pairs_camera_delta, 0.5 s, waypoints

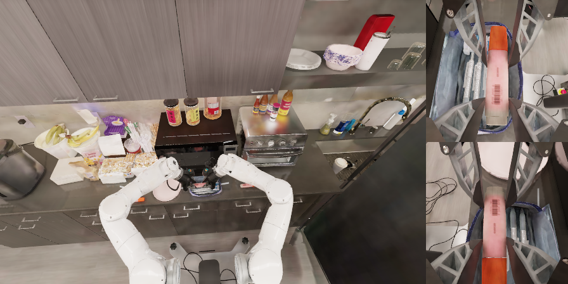R -61 268 1140, -56 60 57, -9 -73 67, 25. L -111 272 1138, 53 53 66, 10 73 -67, 25. Camera 1129, -1 -67 -74

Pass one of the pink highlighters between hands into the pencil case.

R: position x=+68 y=-17 z=-5 rotation rx=+0.8 ry=-0.1 rz=+0.2 grip=+12 | L: position x=+3 y=+29 z=+40 rotation rx=-11.3 ry=+0.4 rz=-1.2 grip=-25
